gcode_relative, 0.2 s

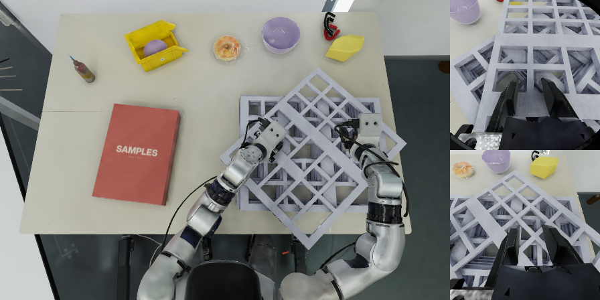R 406 -326 161, 77 3 -63, 3 -100 0, 34. L 395 -138 102, 54 -57 -63, -72 -69 1, 35. Camera 149 2 880, 26 1 -97, 1 -100 -1

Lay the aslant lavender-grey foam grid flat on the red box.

T1 G91 G1 X0.0 Y0.0 Z0.0 A0.0 B0.0 C0.0 S34.9
T2 G91 G1 X0.1 Y0.9 Z-0.5 A0.0 B0.0 C0.0 S32.5
